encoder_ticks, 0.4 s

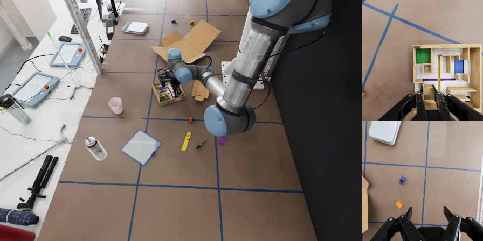R joints 87 -99 103 -91 131 1, 430 -801 205, -2 -5 -100, 9 -100 5, 87. L joints -34 -119 -92 -100 -113 -88, 440 209 22, 0 0 -100, 38 -92 1, 29. Camera 372 1111 1020, 2 -57 -82, -100 -3 -1
3035,917,3217,1018,3541,2055,87,1663,692,997,914,767,1050,29

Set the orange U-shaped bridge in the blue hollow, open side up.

3035,917,3217,1018,3541,2055,87,1675,700,978,927,774,1208,0
